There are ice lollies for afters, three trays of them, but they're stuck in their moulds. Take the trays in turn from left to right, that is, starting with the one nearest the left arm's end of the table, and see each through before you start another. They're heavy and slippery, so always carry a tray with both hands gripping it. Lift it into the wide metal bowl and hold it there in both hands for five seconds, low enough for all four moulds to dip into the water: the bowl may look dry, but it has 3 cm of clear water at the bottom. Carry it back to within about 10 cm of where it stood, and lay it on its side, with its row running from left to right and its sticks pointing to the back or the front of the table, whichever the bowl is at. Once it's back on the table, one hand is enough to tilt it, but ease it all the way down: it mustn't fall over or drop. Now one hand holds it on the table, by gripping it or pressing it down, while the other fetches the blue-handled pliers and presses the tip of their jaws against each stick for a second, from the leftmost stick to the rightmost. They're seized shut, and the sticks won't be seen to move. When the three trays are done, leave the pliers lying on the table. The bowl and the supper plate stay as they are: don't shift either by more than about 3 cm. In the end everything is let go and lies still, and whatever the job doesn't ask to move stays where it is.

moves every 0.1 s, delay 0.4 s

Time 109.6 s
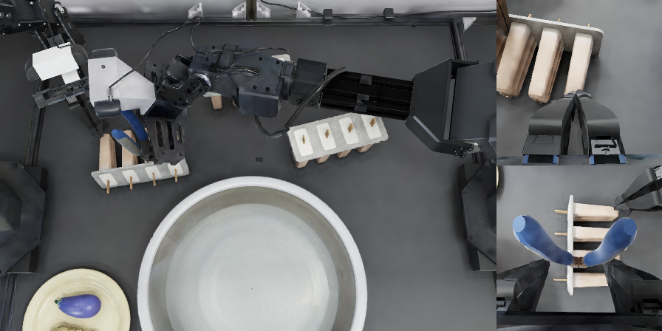C573 R460664313444582488483503599057 L436688323529557423407500464000

R500495499
R500496501
R501497503 L500498498
R501497504 L500498500
R501498504
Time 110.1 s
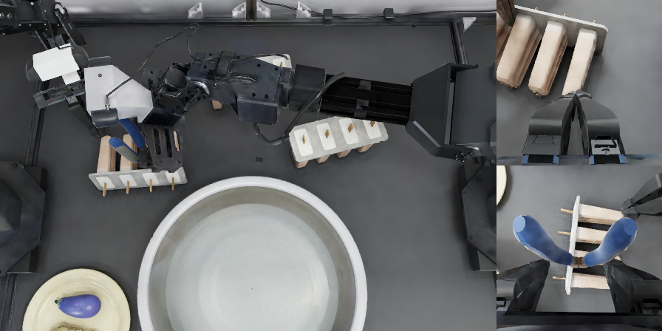C573 R459664310444582487482503598057 L435689323528558423406499465000

R501501504
R501502504
R500501504
R500501504
R500502502
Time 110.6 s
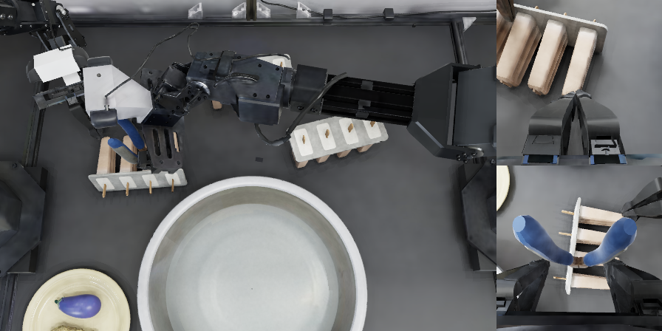C573 R459662309443581487482503598057 L435689323528557423406499465000

R500502501
hold
R500500503
R500502502
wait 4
R500494501
R500487502
R500476502
R500467503
R500465502
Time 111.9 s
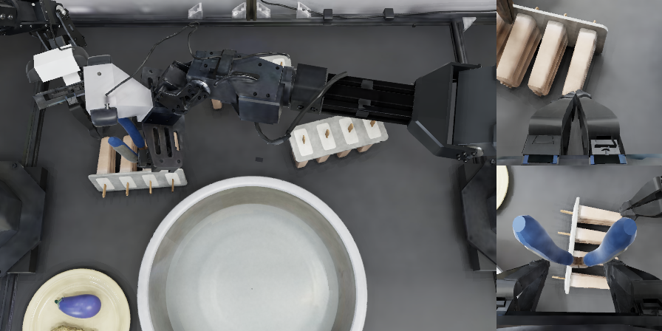C573 R459662310443581487482503598057 L436688323528557423406499465000

R500466501
R506466497502497499490
R511467494505494497490
R514466491507492496490
R520467487508490495490
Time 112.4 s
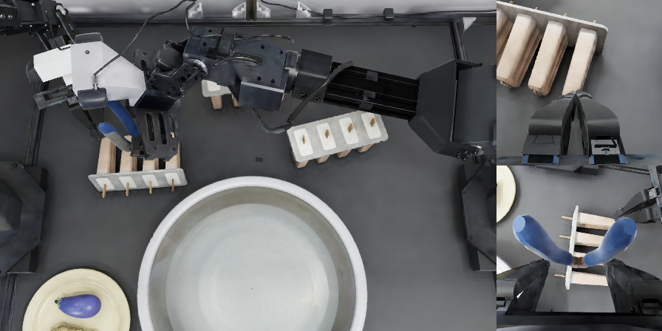C573 R459651310443581487482503598057 L436688323528557423406499465000

R526469482509488495490
R530471478509487495490
R522478482506491497490
R526490481507491496490
R532499480508489494490
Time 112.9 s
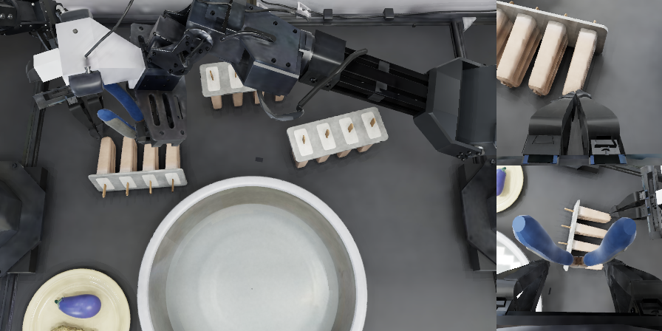C573 R465637310449585489474497597057 L436688323528557423406499465000

R536499479509488494490
R537501476510487494490
R538507475510487493490
R535510478509488493490
R535512479510487493490
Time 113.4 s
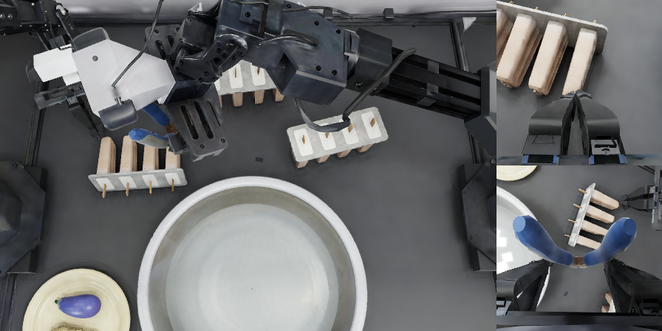C573 R477629304455589492460487591057 L436688323528557423406499465000

R537516480511487493490
R533517481510488493490
R534517480510487492490
R535520480511486491490
R532518483510488492490
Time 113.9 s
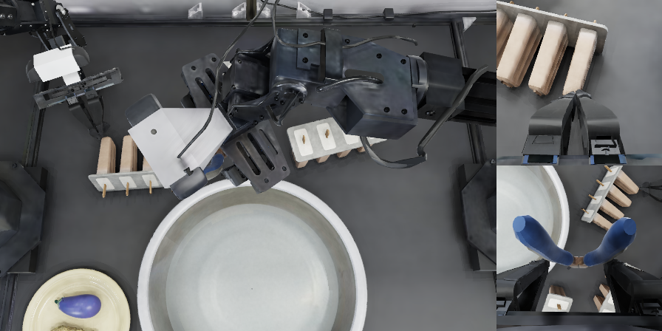C573 R492629295463593499444479580057 L436688323528557423406499465000

R533519482510488492490
R535520481511487492490
R531520484510488492490
R532520483511487492490
R535522483512486491490
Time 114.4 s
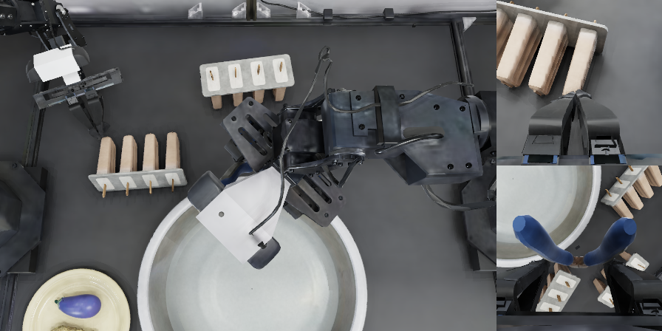C573 R505633288470595506429473565057 L436688323528557423406499465000

R532521485511488491490
R532521484511487491490 L500496500
R535523484512487490490 L500493499
R532522486511488491490 L500492500
R533523485512487491490 L500486500
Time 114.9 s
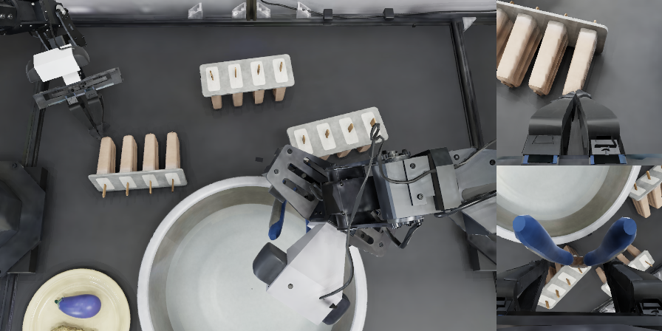C573 R518637281475596515417471548057 L436688323528557423406499465000

R535524485513486491490 L500480500
R532524487512488491490 L501480500
R532526486512488491490 L505478502501501500527
R534528487513488490490 L510475505501501500527
R532527488513488491490 L512476505500501500520
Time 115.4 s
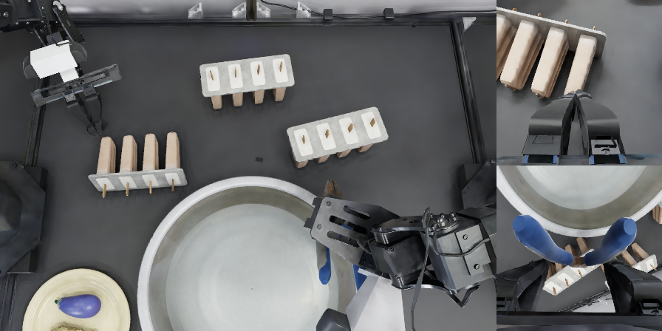C573 R531641273479595525408472529057 L436685323528557423406499465000

R532530489514488491490 L517481507
R532532489514488491490 L522485510
R531532490514488491490 L523488510
R529536492514488491490 L521492508502503500500
R527540493515487491490 L519495507504505500500
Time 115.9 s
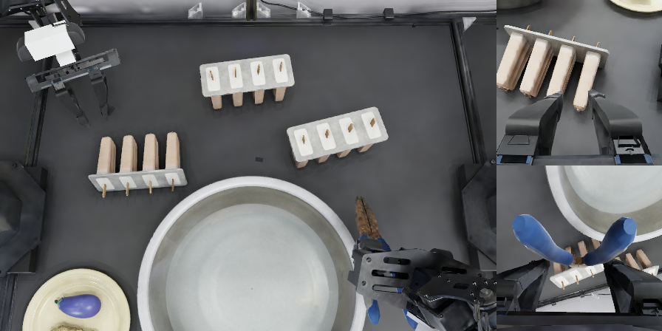C573 R544648266482592534403478509057 L439675325528558423406499465026

R526543494515488491490 L518496507505505500500
R524545495515488491490 L516497507506506501500
R522548498515488491490 L516498507506506502500
R521549499516487491490 L516498507506506502500
R516537502513491493490 L512500504504504502500
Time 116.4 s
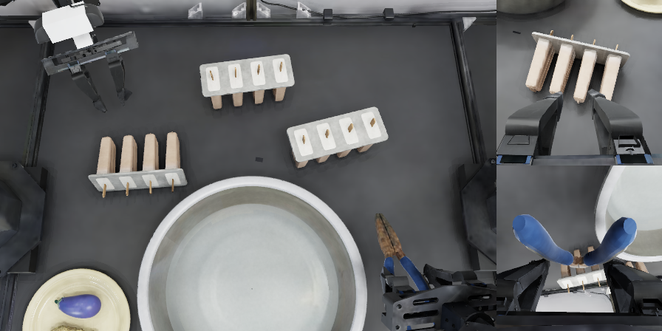C573 R555659260483589543402485490057 L447670329526561425405501468027

R513538504512492494490 L512500505505504502500
R511543506512492494490 L514499507506504503500
R512547507512492494490 L516497508508505503500
R511543508510494495490 L520496510510506503500
R509540509508496496490 L524495512511506503500
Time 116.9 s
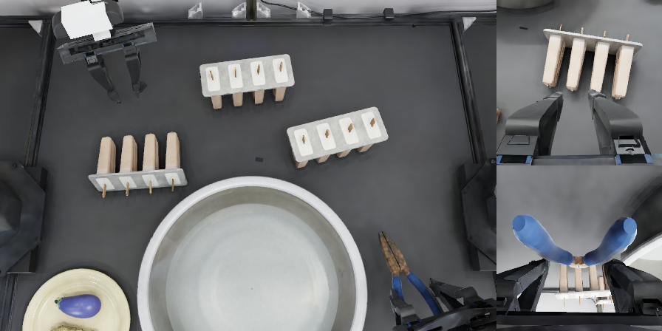C573 R561674255482584551403494475057 L453668332520568430403502475027

R508533511508497496490 L527495513512505504500
R507527511508497496490 L528495514513505504500
R507520512507497497490 L529494515514504504500
R508517512507498497490 L530493516515503503500
R509516512507498496490 L532493516515503503500
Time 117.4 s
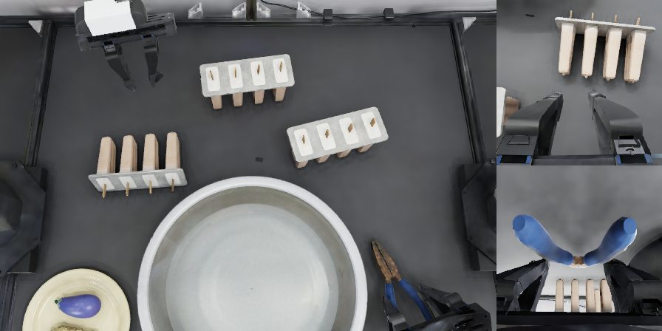C573 R562689254481582554405498469057 L461665336512578439402501482027

R509516512507498496490 L532492516515502502500
R509513512507498496490 L531492516514501501500
R509511513507499497490 L528493514512500500500
R509509513506499497490 L524494512510500500500
R509509512506498497490 L516497508506500500500
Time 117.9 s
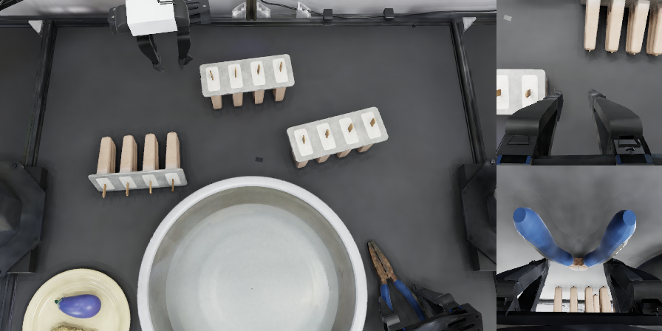C573 R562693254481582555405499469057 L473661343505590457401499487027

R509508512507498496490 L514501506504500500500
R508508512507498496490 L513504504503500501500
R507506510505499497490 L513504504504500501500
R505504507503499498490 L513504503503500501500
R503502504 L510503502
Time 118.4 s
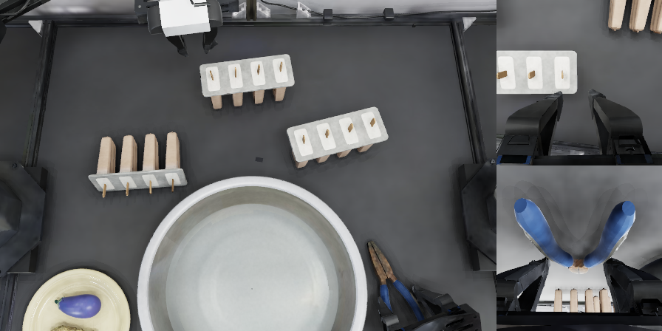C573 R562695254481581555405499469057 L482658347504595470401500487027

R501501501501499499514 L507505500
R501501501501500500507 L505507499
R500501501500500500506 L504509498
L503508498
L501507497
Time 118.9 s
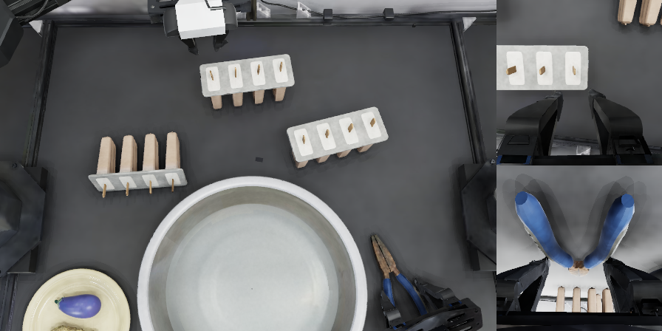C573 R564696256482579558405503467057 L486660349502596474401499486027

L501506497
L501505497
L501505497
L501505497
L501504498
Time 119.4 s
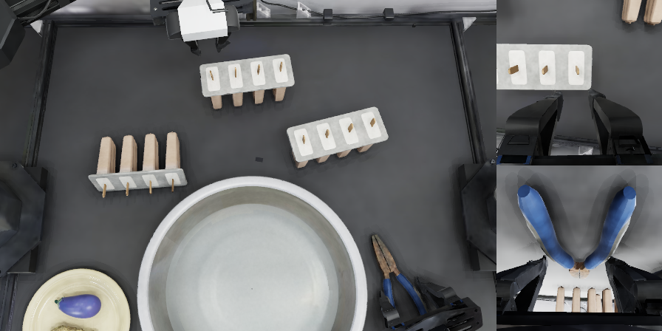C573 R564697256482579559406503467062 L487661349504597475401500486027

L500503499
hold
hold
hold
hold
R502490497
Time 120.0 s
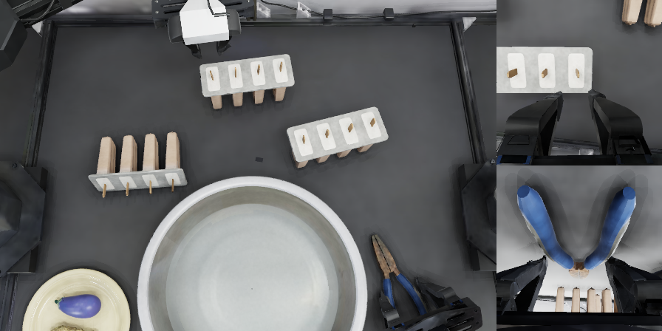C573 R564697256482579558406503467062 L487662348503597474401499487027

R503480493
R502462492496504502500
R500449491492508505500
R495445502488512507500
R491447514486515508500
R486453524485517509500
R486457529486517509500
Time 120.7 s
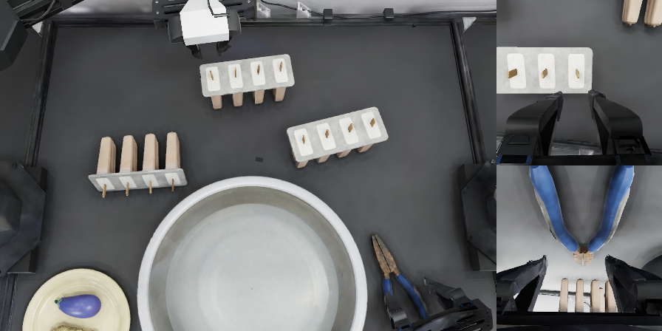C573 R566689256483580558405502470062 L487662348503597474401499487027

R485465532486517508474
R485470536486516508474
R484477536486516508484
R484481536486516508500
R488488525490511506500
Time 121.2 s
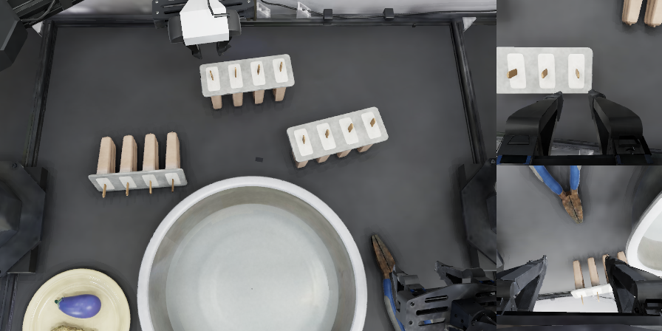C573 R562667264484588544401485493057 L487662348503597474401499487027

R488489525490511506500
R487490526489512506500
R488491523491511505500
R486491525490512506500
R482489526488512508500
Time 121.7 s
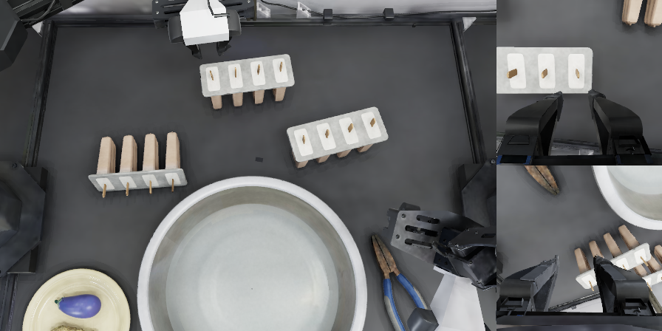C573 R556658280481593531405475518037 L487662348503597474401499487027

R484489523491510507500
R483489526490512508500
R480488526488512509500
R483490523490511507500
R482489526490512507500
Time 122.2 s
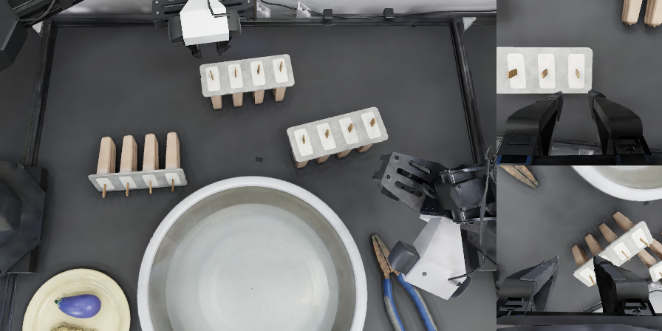C573 R553655292479595521412472538037 L487662348503597474401499487027

R479489527489512508500
R482490525491511507500
R482490528490512508500
R480489529489512508500
R482490526491511507500
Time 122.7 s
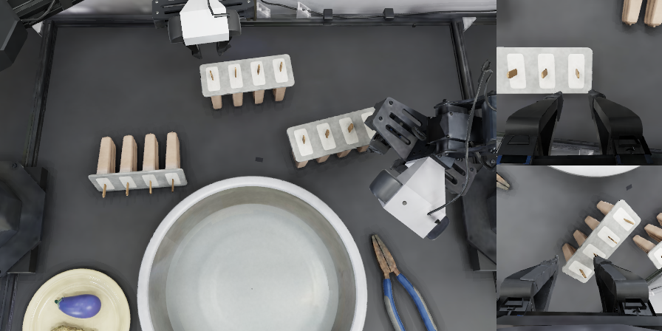C573 R548652303473596512422471555037 L487662348503597474401499487027

R482490529490512508500
R479490531489512509500
R482491528491511507500
R482492531491511507500
R479493532489512508500
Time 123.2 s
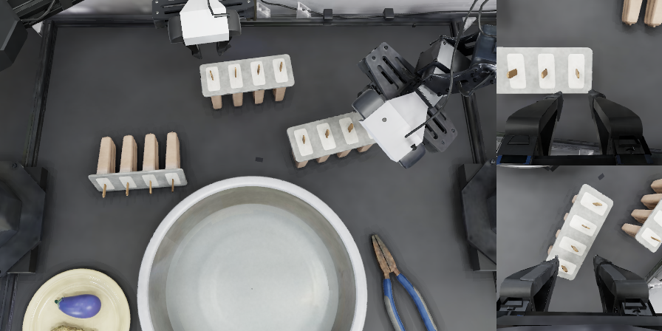C573 R544649315466594504436474572037 L487662348503597474401499487027

R481494530491511508500
R482496533491511508500
R479498535490512508500
R481498532491511508500
R483504534491512508500
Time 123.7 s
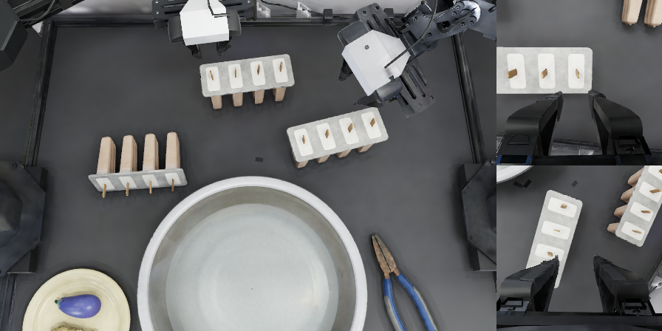C573 R538648327458590497451480585037 L487662348503597474401499487027

R481510533491512508500
R482512531491511508500
R484514528492510507500
R485514524493509507500
R486513521495508506500
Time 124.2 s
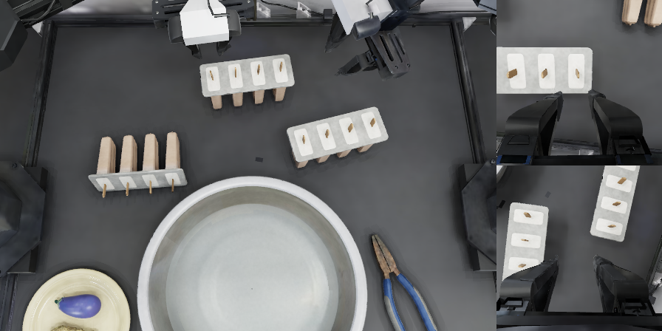C573 R533651340449586492467489594037 L487662348503597474401499487027

R487510518496507506500
R488506515497506505500
R489505512498504504500
R490502509499503504500
R490501507500502503500
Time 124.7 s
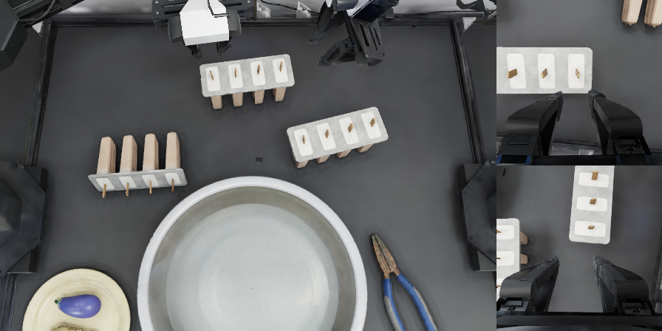C573 R529660349442581489480499598037 L487662348503597474401499487027

R490501506500502503500
R490502506500502503500
R490502506500502503500
R491500504
R492497503
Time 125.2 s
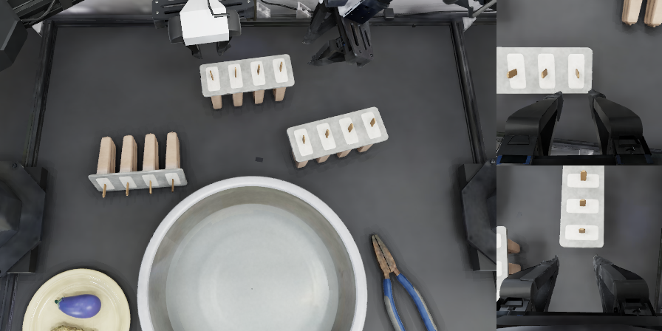C573 R527664351440579489484501599037 L487662348503597474401499487027

R493496502
R494495502
R494495502
R494495502
R494496502
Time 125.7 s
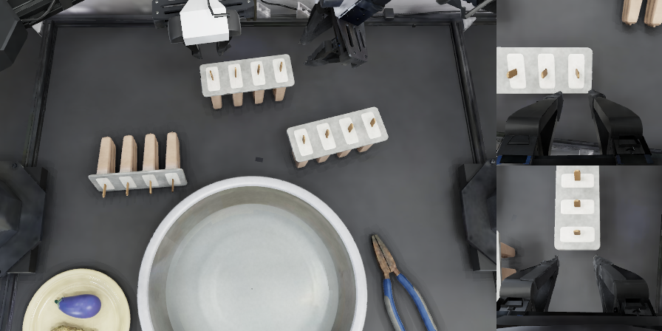C573 R525666353439579490486502599037 L487662348503597474401499487027

R496497501
R498498500
hold
hold
hold
hold
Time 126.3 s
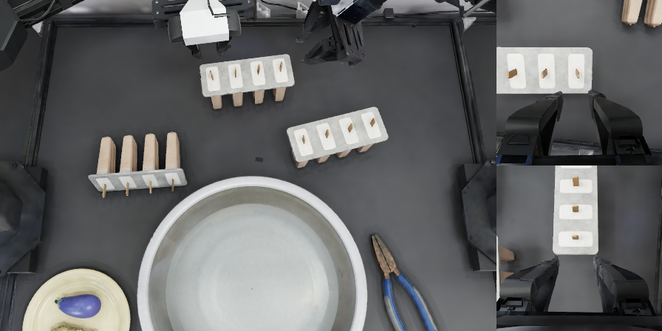C573 R524665353438578490486501599037 L487662348503597474401499487027

hold
R494506498 L500507496
R489512497 L500514494501501500500
R486517495 L500519493
R487518495 L501516493
R489515497 L501513494
R492511498 L500509496
R493509499 L500507496
R494508499 L500506497
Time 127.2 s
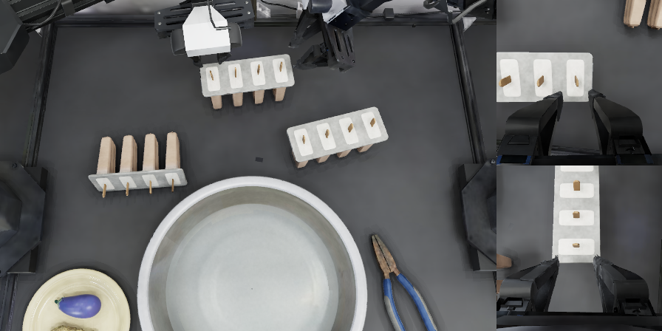C573 R520668352437577490486501599037 L487668347502597474401499487027

R495509499 L500506497
R496507499 L501505497
R496506499 L501505497
R495506499 L500506497
R497505500 L500505498
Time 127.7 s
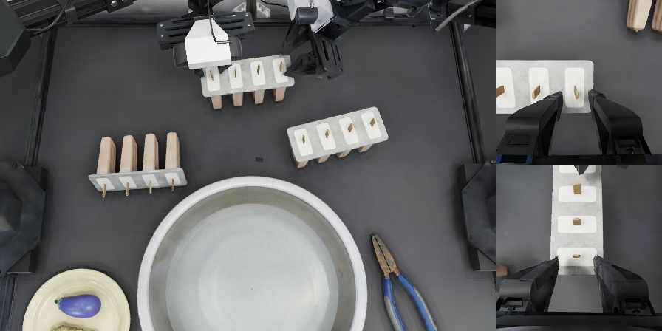C573 R517673351437577491486501599037 L487672345502597475401499487027

R498503500 L500503499
hold
hold
hold
hold
